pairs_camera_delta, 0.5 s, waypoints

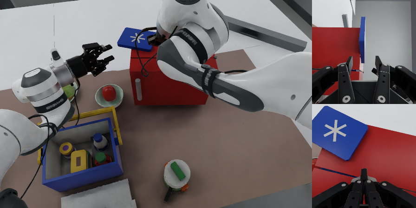R 25 -219 736, -11 3 99, 97 -21 12, 0. L -178 -200 779, 80 -48 36, 2 -58 -82, 51. Camera 834, 0 -55 -83

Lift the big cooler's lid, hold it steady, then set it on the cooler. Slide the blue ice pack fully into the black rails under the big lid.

R: position x=+22 y=+78 z=-37 rotation rx=-3.7 ry=-5.0 rz=-10.1 grip=-1 | L: position x=-11 y=-7 z=+12 rotation rx=+1.7 ry=+0.1 rz=-1.7 grip=-1
